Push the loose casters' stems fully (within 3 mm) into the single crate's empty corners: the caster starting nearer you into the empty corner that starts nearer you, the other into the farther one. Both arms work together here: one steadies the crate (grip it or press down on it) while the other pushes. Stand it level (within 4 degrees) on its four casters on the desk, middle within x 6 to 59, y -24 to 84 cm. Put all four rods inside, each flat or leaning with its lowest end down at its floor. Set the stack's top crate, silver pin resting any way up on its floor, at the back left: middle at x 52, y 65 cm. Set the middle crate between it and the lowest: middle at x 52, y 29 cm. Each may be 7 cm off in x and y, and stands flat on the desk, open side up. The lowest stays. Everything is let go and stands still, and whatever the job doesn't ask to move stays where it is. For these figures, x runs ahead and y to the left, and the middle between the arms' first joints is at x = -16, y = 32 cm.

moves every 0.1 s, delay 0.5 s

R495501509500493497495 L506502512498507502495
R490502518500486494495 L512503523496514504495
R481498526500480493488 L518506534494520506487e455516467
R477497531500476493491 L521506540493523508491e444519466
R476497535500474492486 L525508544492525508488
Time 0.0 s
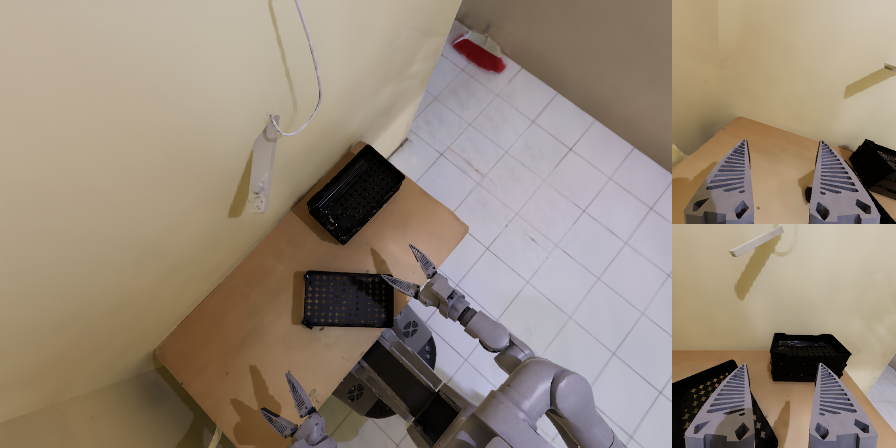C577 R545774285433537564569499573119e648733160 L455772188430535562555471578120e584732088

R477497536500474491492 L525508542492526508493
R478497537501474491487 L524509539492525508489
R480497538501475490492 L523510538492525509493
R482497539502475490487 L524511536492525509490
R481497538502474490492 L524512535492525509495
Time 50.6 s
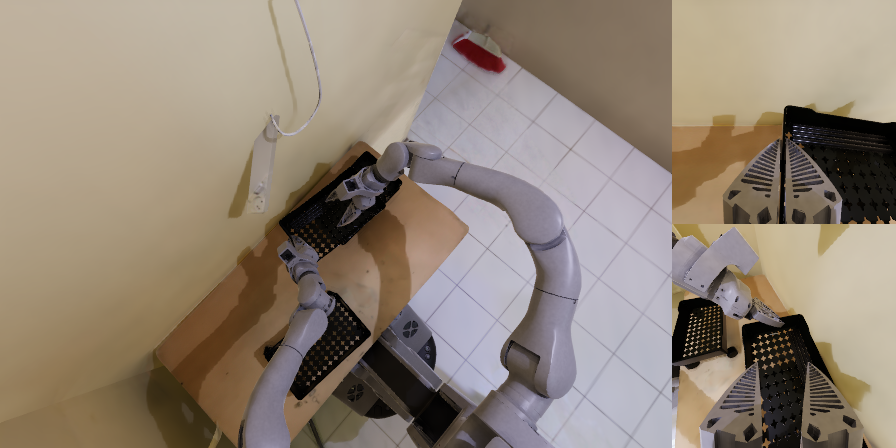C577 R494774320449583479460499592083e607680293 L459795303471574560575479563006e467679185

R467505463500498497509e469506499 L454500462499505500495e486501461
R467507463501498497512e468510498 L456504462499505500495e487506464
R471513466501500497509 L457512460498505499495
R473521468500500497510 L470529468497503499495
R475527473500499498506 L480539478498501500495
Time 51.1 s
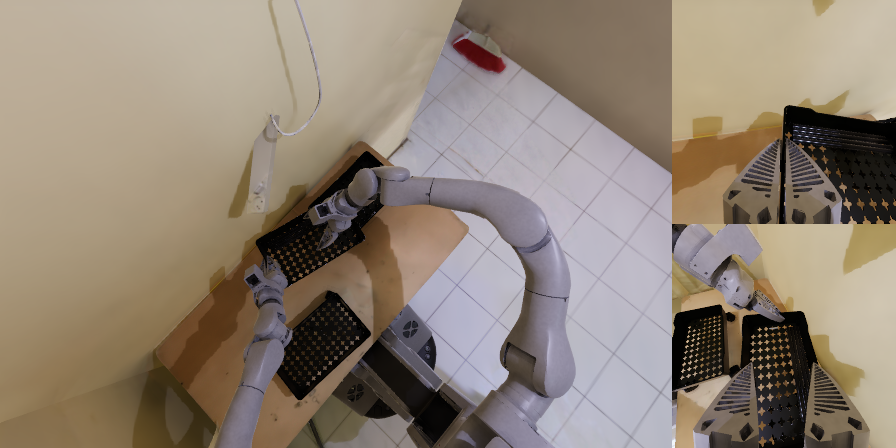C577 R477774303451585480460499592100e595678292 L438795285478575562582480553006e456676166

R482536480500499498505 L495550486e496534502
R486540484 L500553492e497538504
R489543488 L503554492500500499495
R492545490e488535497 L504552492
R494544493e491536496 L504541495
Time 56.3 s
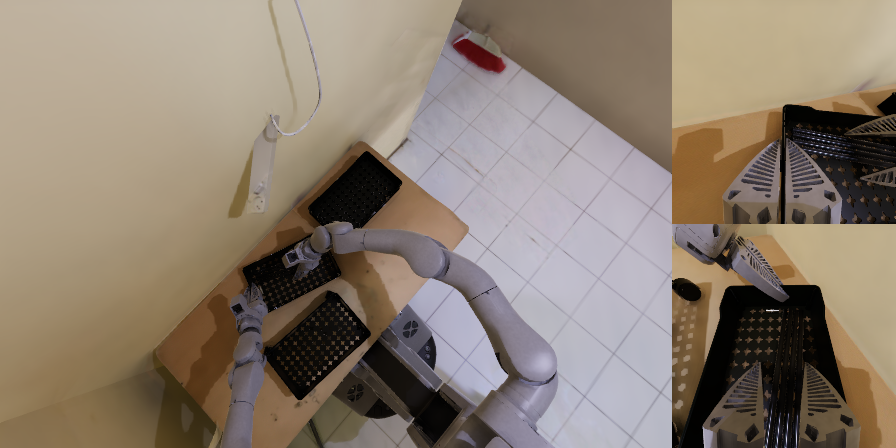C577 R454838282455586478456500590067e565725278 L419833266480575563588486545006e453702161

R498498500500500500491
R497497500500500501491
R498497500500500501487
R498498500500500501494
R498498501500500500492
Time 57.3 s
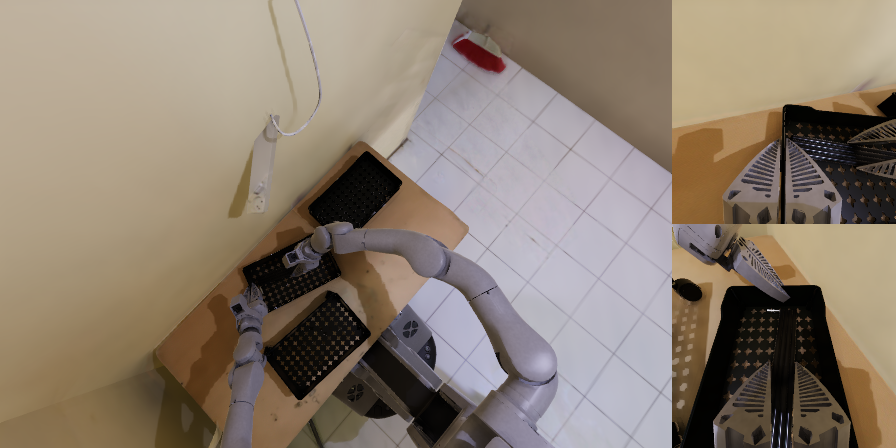C577 R454837282455586478456500590039e565725278 L419833266480575563588486545006e453702161

R507464507
R507456508
R505448508
R503445507e516473514
R502449506e514478510
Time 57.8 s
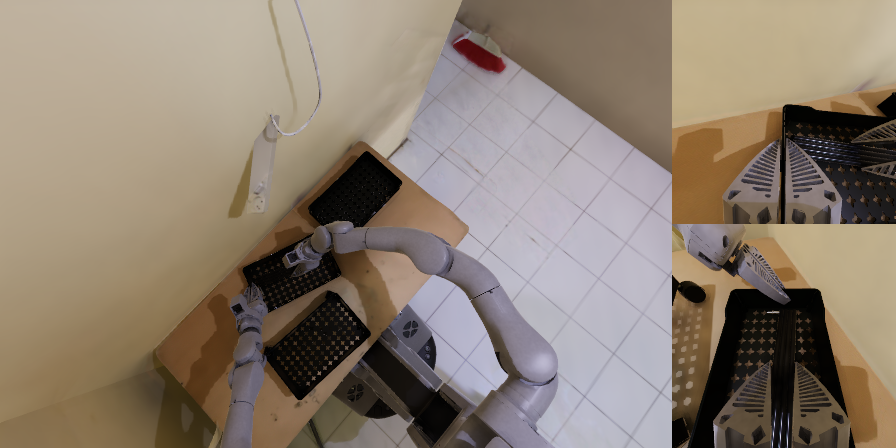C577 R455834282455587478456500590039e567722280 L420833266480575563588486545006e453702161

R504457505
R502475504
R498487502
R500497499
R500498499
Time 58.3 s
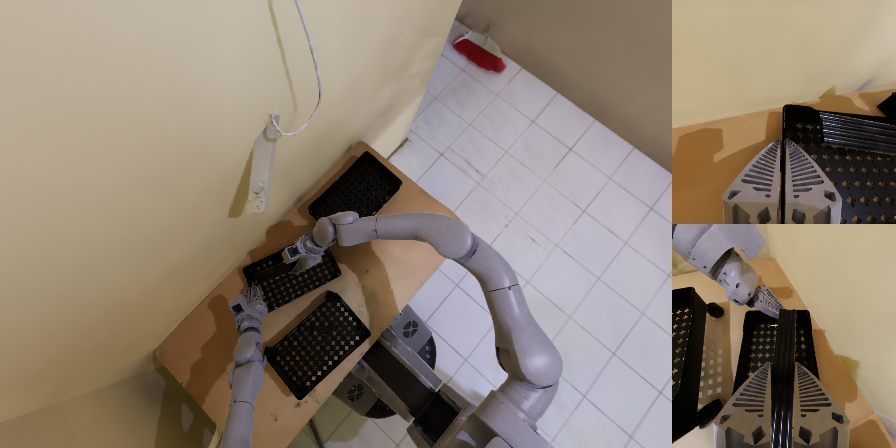C577 R457812283455586478456500590039e574709288 L420833266480575563588486545006e453702161

R499498499
R499498500
hold
hold
hold
hold
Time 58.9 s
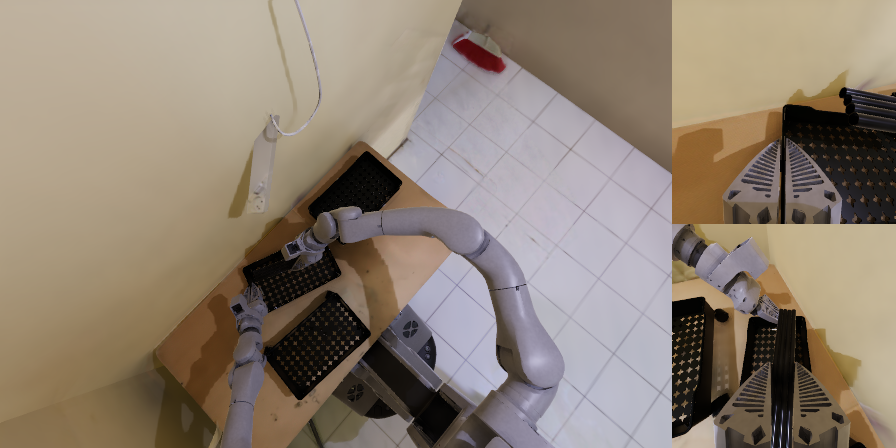C577 R458804285455587479457500590038e576704289 L420833266480575563588486545006e453702161

L500494500501500497495
L500488501502500494495
L491478495502499496495
L483472490501498499495
R505499485500498500500 L473478469500492500495
R509498470500496500500 L466488451499487501495
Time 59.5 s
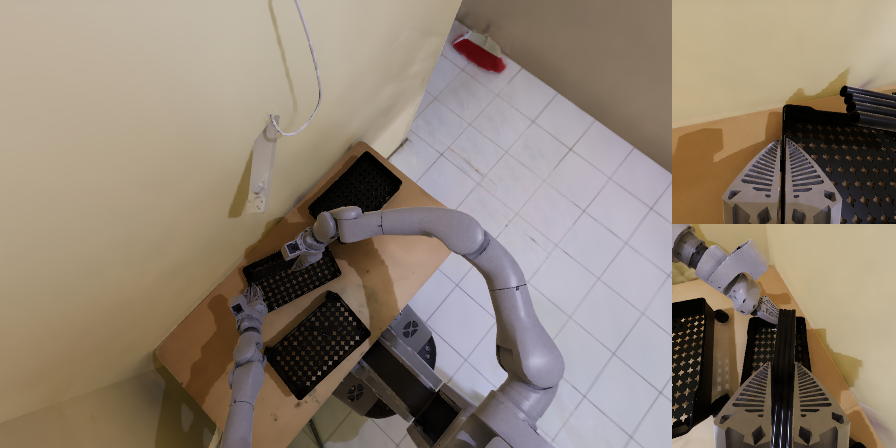C577 R458804285455587478457500590038e576704289 L420833266480575563588485545006e453702160

R514497457500494500500 L461494438499484501495e494498445
R517497452500493500500 L460493437500483501495e497501442
R518497448500493500500 L462501428499483500495
R518497448501493500500e510505502 L465501430499483499495
R518496448501493500500e508508501 L464496435500483500495
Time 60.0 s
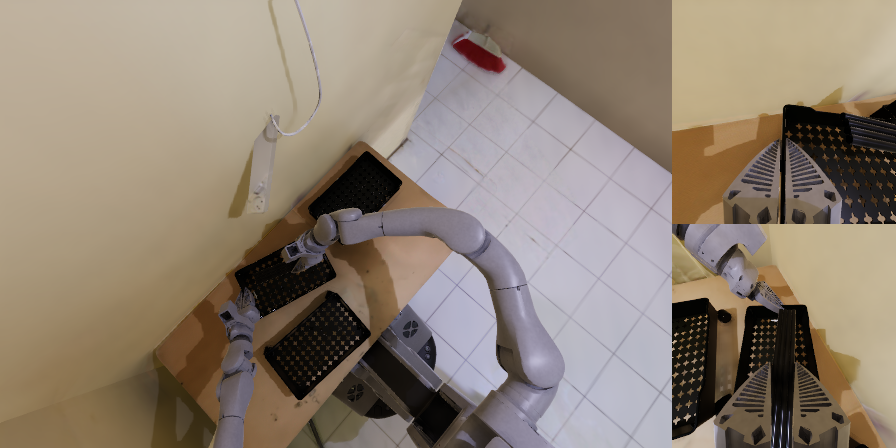C577 R459803281455587477455500589038e577704290 L414824259479575563585481550006e451696151

R522502448500493499500 L464495437500482501495
R522503447500493499500 L466495437500482501495
R519500446500493500500 L467495438500482501495e511502463
R518502449500494500500 L470497444500484501495e511503469
R518505453500495499500 L476505444499486500495
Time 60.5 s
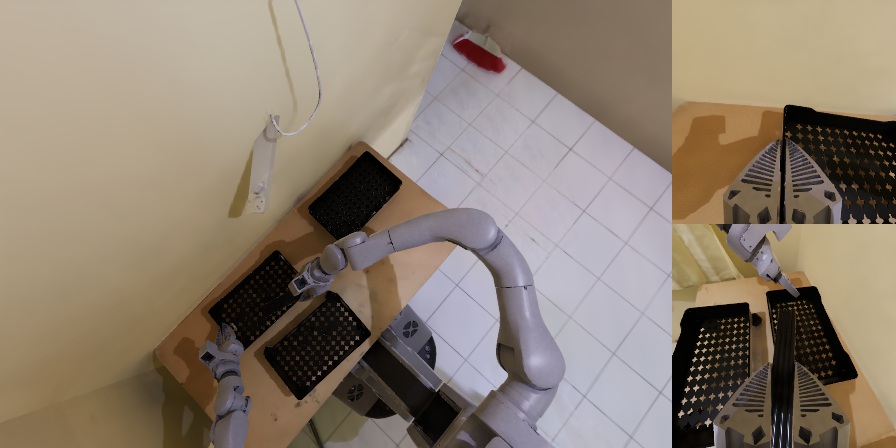C577 R466800256458586473445499583038e581702291 L397823228462575554568483572006e450695127

R517508459500497499500e495518496 L479509458499491499495
R515510463e496521495 L478508473500495500495
R518516466499498499500 L487507486
R516514468 L496503495
R509508480
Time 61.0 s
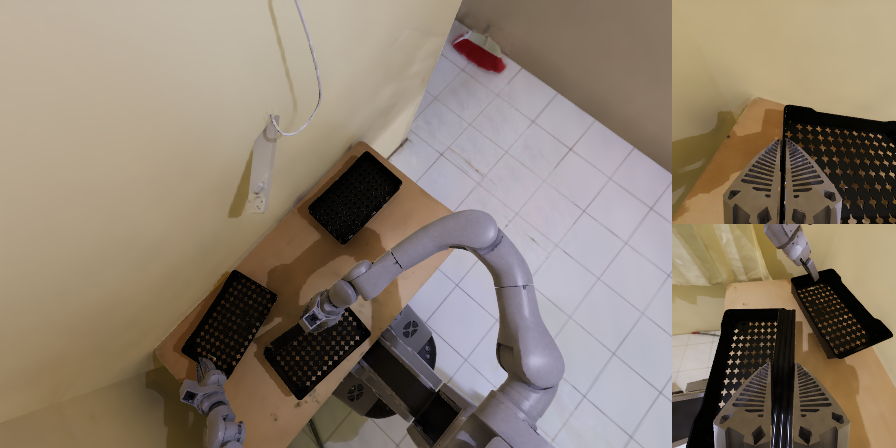C577 R474800233461587469437499578038e581703291 L382820202448574542547484587006e454695112

R505504491
R502502498
R502502498
R502502499
R501502499
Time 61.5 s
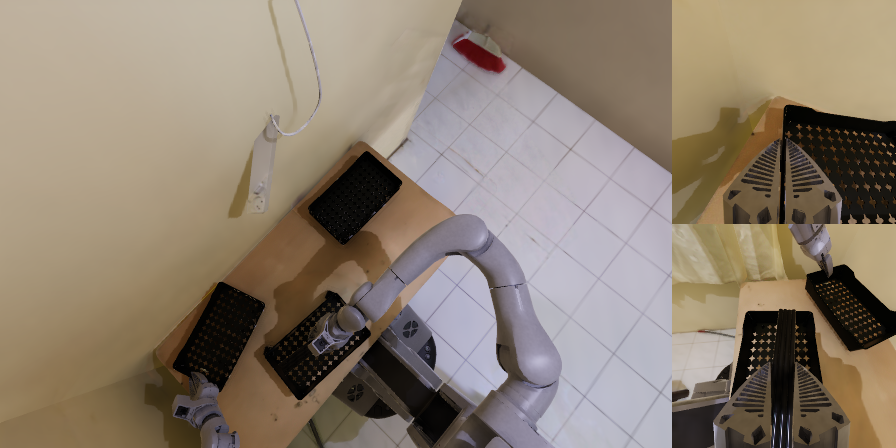C577 R481803217462587468435499576038e578710289 L375823190445575537540485590006e455696110

hold
hold
hold
hold
R499514500 L495507502500501500495
R498527500 L490514504500502500495
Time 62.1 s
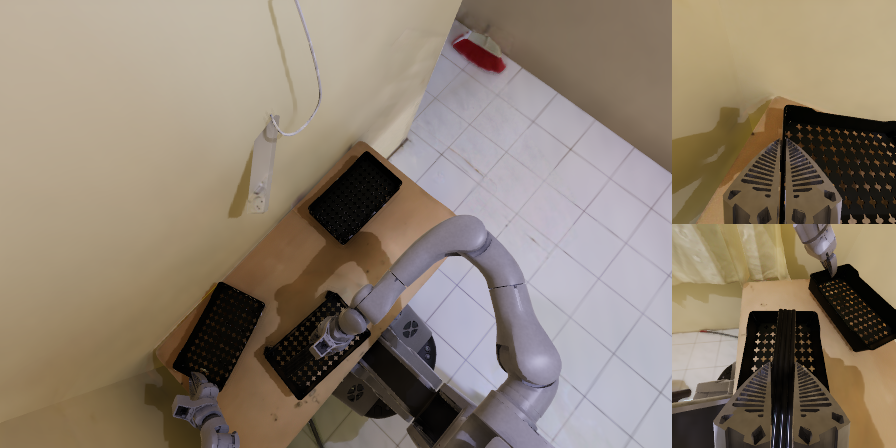C577 R482804215462587467434500575038e578711289 L375824190445575537540484590006e455696111

R498533499 L494518503
R498532497 L500517501
R499525497 L503515501
R500519497e501516495 L503514500
R500514498e502514496 L503510500
R501514499 L502507500
R500509500 L502504501500501500529
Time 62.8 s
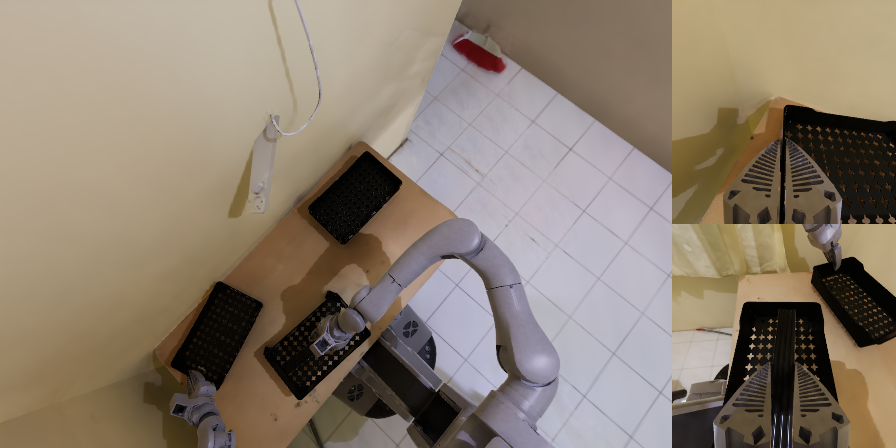C577 R481814215462587468434499575038e578716288 L372827190445575538541484590006e454698114

R500505499 L502503500500501500529
R499502499500500500519 L502503499499500500522
R499501499500500500519 L502503498e499498504
R499501500500500500513 L503503500
R500500500 L499496505
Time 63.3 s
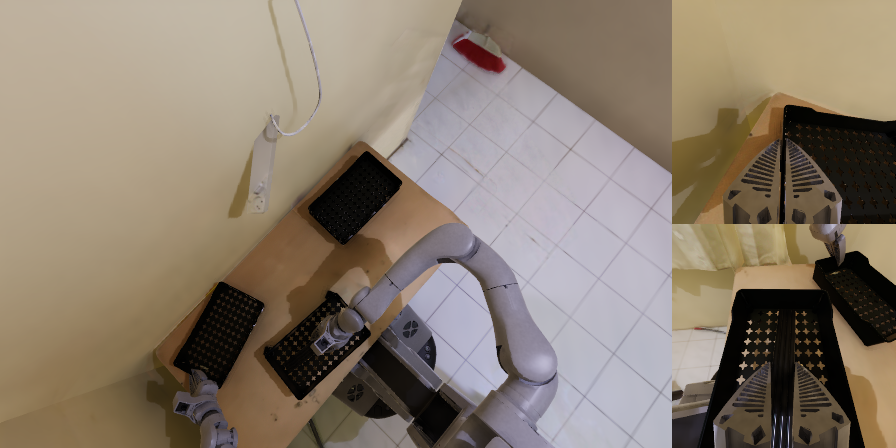C577 R481822215462587468434500575038e579722286 L372831191446575538541484590009e453701117

hold
L502503498
L502503498
R500483502 L502488500
R501467503 L501474501
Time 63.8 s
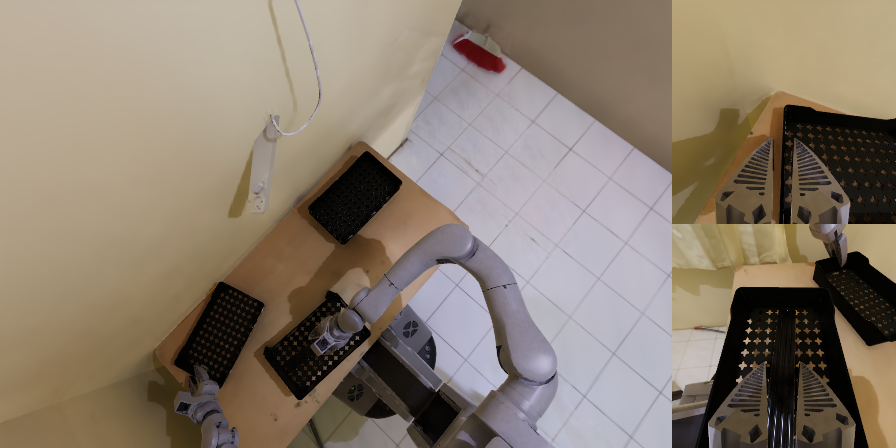C577 R481823214462587468434500575055e579722285 L372832191445575538541485590033e453700118

R501451514502499501500 L501466502500500500505
R503446523503498501500 L502464504500500500505
R507446531503498501500e517473512 L508468515500500501531
R510449537503499500500e522476511 L514473524500500501529
R521466551503500500500 L516480527501501500536
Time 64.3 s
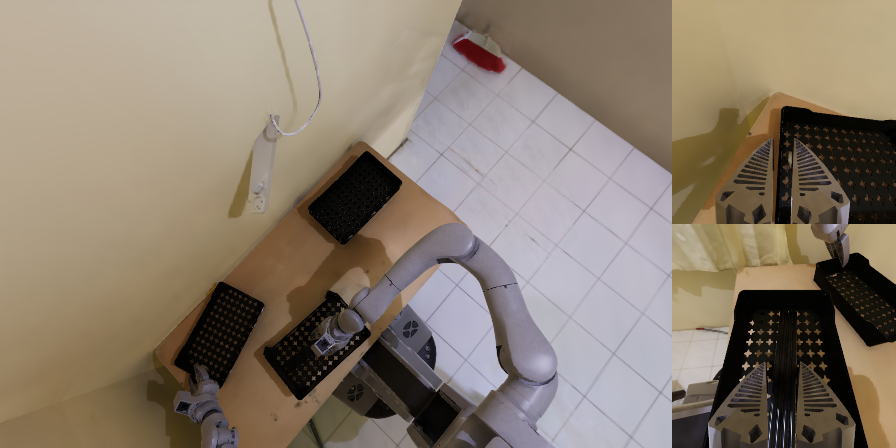C577 R482820214463587467434500575055e579720286 L373829191446575538541484590033e453699116

R525475563504500501500 L515484524501501500523
R530484569 L509492513500500500512
R530487570502500501500 L503497506
R532490571e558501493 L499498501
R531490571e553505489 L499499501
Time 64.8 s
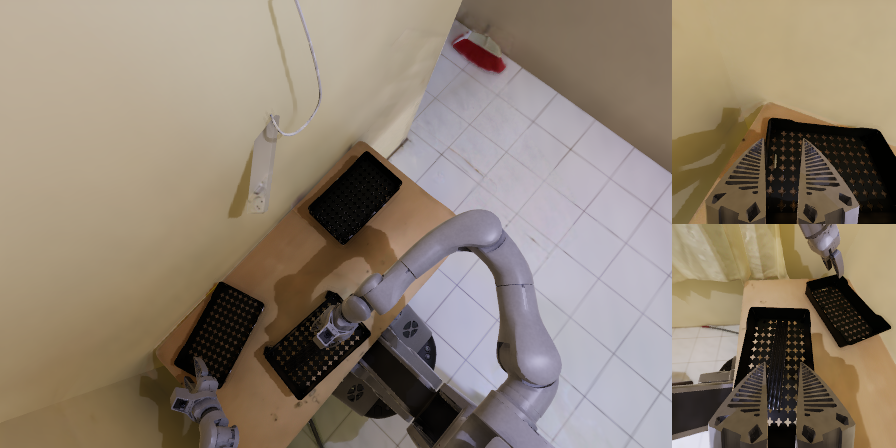C577 R486796226464588468432498573055e587708291 L377815197445575538541485590068e455693111

R535496569501501500496
R536496568 L498499500
R534493569
R533493571502501501500 Le498494505
R534493571 Le498494505
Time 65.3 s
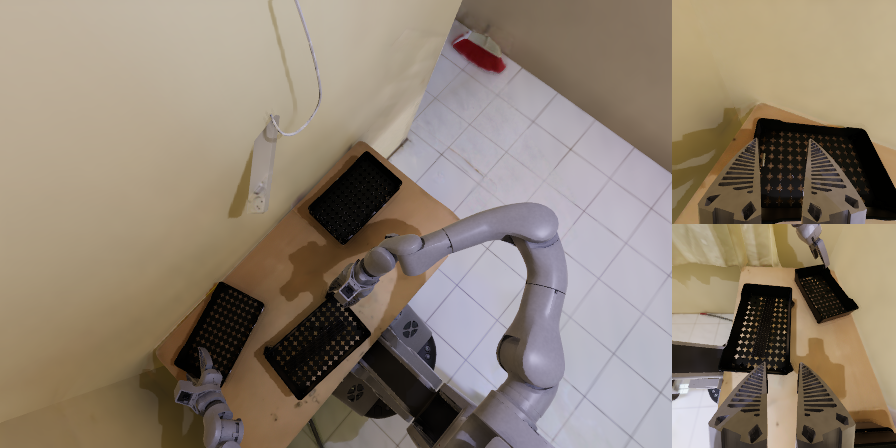C577 R499790254464589471430495571055e611703293 L381812202446575538541484590084e455692111

R535493569502500501500 L495490507
R534494570
R534494569502499500500 L504507495
R535495568502499500495 L502505496
R534495567502499500495e479504509
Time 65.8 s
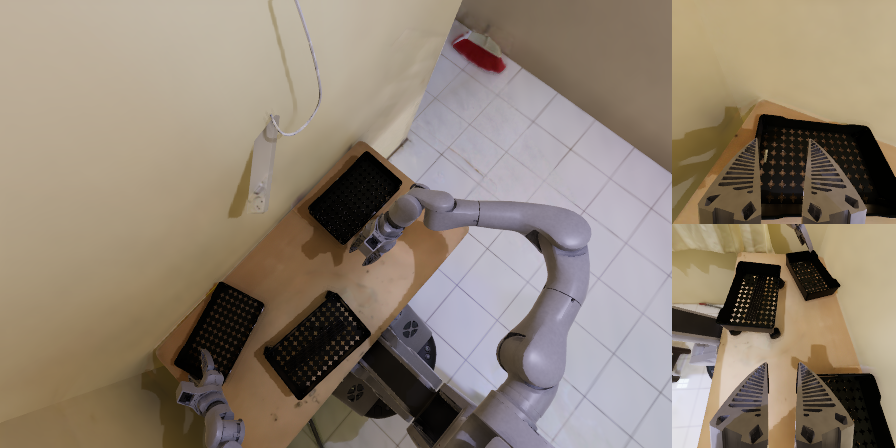C577 R518787291464589472430494571051e628704287 L381813201446575537541485590084e454691112

R527510556e473506510
R521526543 Le498494505
R506537520 Le498494506
R494542506 L496492506
R492544494
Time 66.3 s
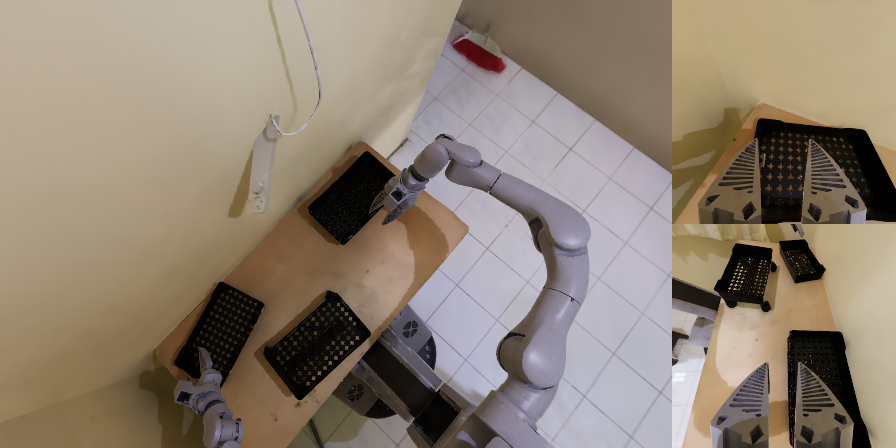C577 R535784325463589474429491570047e627705288 L380812202446575538541484590084e454690112

R494540492 L503504496
R496523494 L502503497
R499509496 L500501499
hold
hold
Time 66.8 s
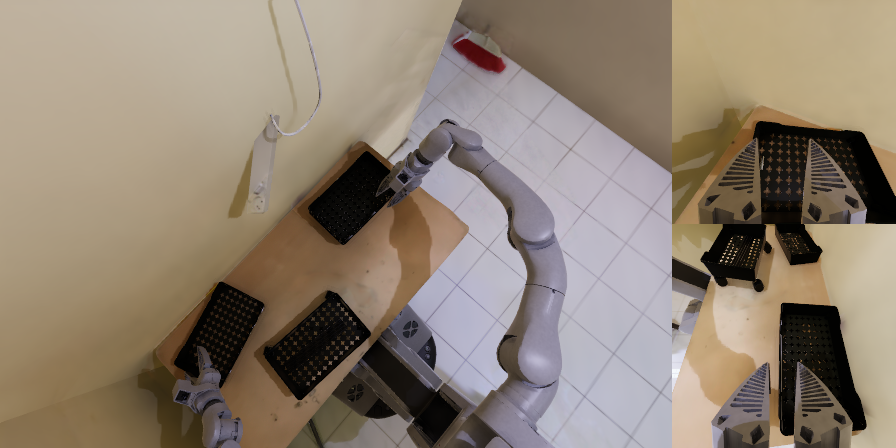C577 R540799339463590475429490570046e616710291 L380811203445574539541484590084e454689114

hold
hold
R493513495
R487527490
R487531488500499499493
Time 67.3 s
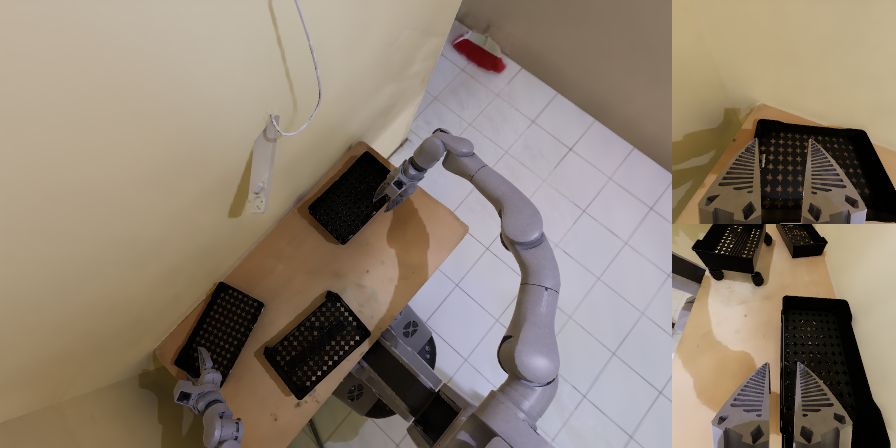C577 R538806338464590474429491570046e613713290 L380812202445575538541484590084e454689114

R490528490500499499493
R492523493500500499491
R495521494500500499495
R497514496
R499509498
